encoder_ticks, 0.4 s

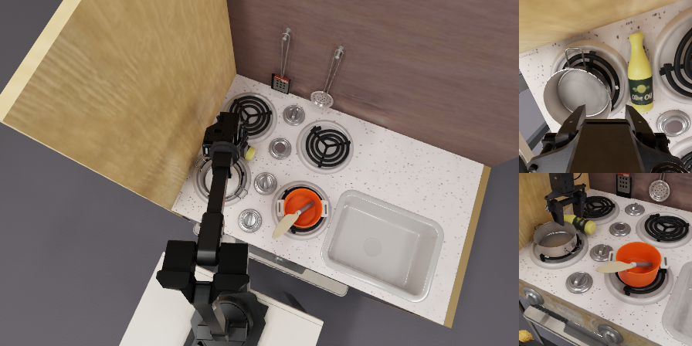R joints 21 20 6 4 72 -56, 311 129 77, -14 -1 -99, 96 -24 -13, 46. Camera 144 -15 772, 23 11 -97, 40 -91 -1
2289,2272,2115,2088,2865,1409,46

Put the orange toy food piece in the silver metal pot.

2302,2128,2281,2079,2823,1522,47
